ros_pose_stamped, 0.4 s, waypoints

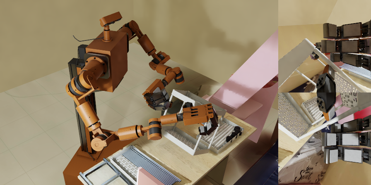R 720 -277 269, 18 13 -98, -78 62 -6, 0, tips -140 -60 122, -125 -85 115, -69 -79 89, -51 -105 79. L 477 -138 269, 92 -34 18, -38 -77 51, 0, tips -138 70 117, -120 91 113, -67 84 92, -46 108 81. Base. Head -23 52. Camera 725 -1574 1351, -24 79 -56, 96 30 0
right_pose: {position: {x: 0.7203, y: -0.2769, z: 0.2693}, orientation: {x: -0.434, y: 0.894, z: 0.019, w: 0.110}}
right_gripper: {position: 0.0000}
right_thumb: {thumb_x: -0.1398, thumb_y: -0.0599, thumb_z: 0.1219}
right_index: {index_x: -0.1245, index_y: -0.0846, index_z: 0.1154}
right_middle: {middle_x: -0.0692, middle_y: -0.0785, middle_z: 0.0885}
right_ring: {ring_x: -0.0511, ring_y: -0.1055, ring_z: 0.0785}
left_pose: {position: {x: 0.4770, y: -0.1376, z: 0.2688}, orientation: {x: 0.638, y: 0.060, z: 0.691, w: 0.334}}
left_gripper: {position: 0.0000}
left_thumb: {thumb_x: -0.1382, thumb_y: 0.0696, thumb_z: 0.1173}
left_index: {index_x: -0.1199, index_y: 0.0910, index_z: 0.1133}
left_middle: {middle_x: -0.0670, middle_y: 0.0841, middle_z: 0.0917}
left_ring: {ring_x: -0.0455, ring_y: 0.1085, ring_z: 0.0812}
base: {forward: 0.0000, left: 0.0000, turn_left: 0.000}
head: {pan: -0.404, tilt: 0.903}

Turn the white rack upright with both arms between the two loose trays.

right_pose: {position: {x: 0.6939, y: -0.3197, z: 0.2344}, orientation: {x: -0.388, y: 0.889, z: 0.087, w: 0.228}}
right_thumb: {thumb_x: -0.1399, thumb_y: -0.0602, thumb_z: 0.1216}
right_index: {index_x: -0.1245, index_y: -0.0847, index_z: 0.1159}
right_ring: {ring_x: -0.0510, ring_y: -0.1053, ring_z: 0.0782}
left_pose: {position: {x: 0.4609, y: -0.1629, z: 0.2341}, orientation: {x: 0.616, y: -0.072, z: 0.732, w: 0.282}}
left_thumb: {thumb_x: -0.1387, thumb_y: 0.0692, thumb_z: 0.1175}
left_index: {index_x: -0.1200, index_y: 0.0911, index_z: 0.1133}
left_middle: {middle_x: -0.0668, middle_y: 0.0839, middle_z: 0.0913}
left_ring: {ring_x: -0.0454, ring_y: 0.1082, ring_z: 0.0808}
base: {forward: 0.0000, left: 0.0000, turn_left: -0.002}
head: {pan: -0.403, tilt: 0.902}
